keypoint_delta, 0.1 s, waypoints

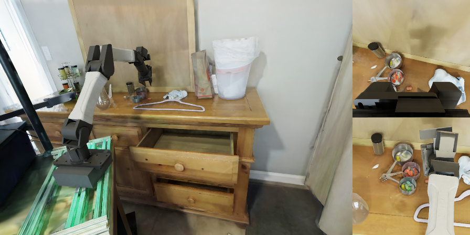R -212 281 1092, 4 66 75, 100 -2 -3, 33. Camera 385, -4 44 90, 100 10 0

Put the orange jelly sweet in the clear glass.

R496528512501519483501520481
